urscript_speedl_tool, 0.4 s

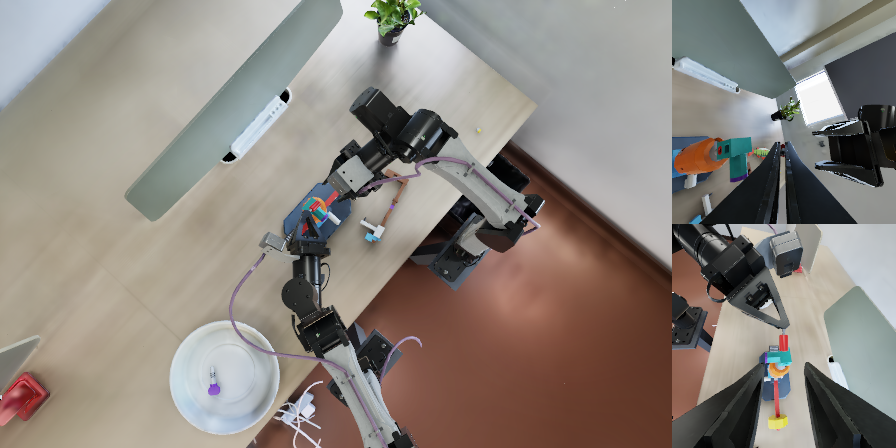R -3 814 153, -69 56 -46, -66 -20 73, 40. L -64 839 98, -3 18 98, 43 -88 18, 4. Camera 1176, 0 100 10, 100 0 0

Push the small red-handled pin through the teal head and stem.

speedl(in_tool([0.000, 0.000, 0.000, 0.00, 0.00, 0.00]), a=5) # right
rq_move(141) # right
speedl(in_tool([0.001, -0.001, 0.001, 0.00, 0.00, -0.01]), a=5) # left
rq_move(255) # left
